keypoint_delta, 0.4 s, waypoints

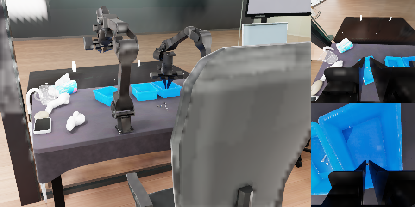R 65 478 1530, -3 100 2, 99 2 16, 4. L -265 242 1385, -29 64 71, 93 1 37, 12. Camera 521, 0 35 94, 100 0 0

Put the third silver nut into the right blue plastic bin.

R499519520509500492501499491 L500500500504500502496500498
